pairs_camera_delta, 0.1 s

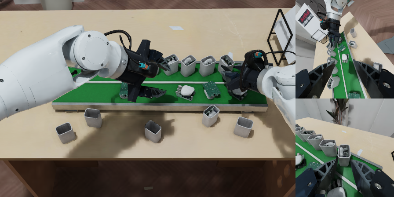R 242 -90 1028, -38 -26 89, 88 -40 26, 30. L 39 -48 879, 69 20 69, -23 97 -5, 50. Camera 869, -2 -57 -82

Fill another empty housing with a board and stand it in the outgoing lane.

R: position x=+0 y=-2 z=-4 rotation rx=-0.1 ry=+0.3 rz=-0.2 grip=+14 | L: position x=-6 y=+1 z=+6 rotation rx=+2.2 ry=-0.7 rz=+6.4 grip=+1
